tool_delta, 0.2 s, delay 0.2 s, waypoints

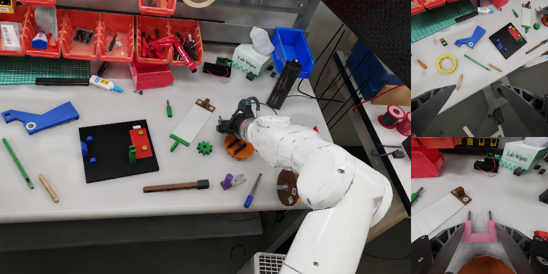R 237 840 693, -18 70 69, 97 0 25, 56. L -390 607 397, 22 94 25, 93 -12 -35, 82. Camera 858, 15 79 60, 98 -18 0

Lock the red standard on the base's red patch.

R494500506501498500459 L500500499500500500500
